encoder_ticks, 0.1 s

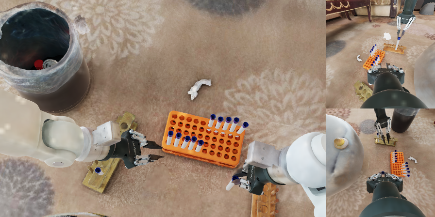R joints -39 46 -16 105 -19 -34 -71, 346 -114 236, -2 34 -94, 100 6 0, 14. L joints -13 -39 105 -103 -61 -6 -9, 363 83 205, 33 -62 -71, -89 -46 -1, 24. Camera 87 -15 1212, 36 12 -92, 31 -95 0
1605,2577,1869,3238,1834,1662,1243,14,1900,1610,3239,876,1352,1977,1943,24

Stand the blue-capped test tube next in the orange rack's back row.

1644,2628,1849,3200,1814,1635,1231,0,1895,1599,3230,894,1339,1979,1957,25
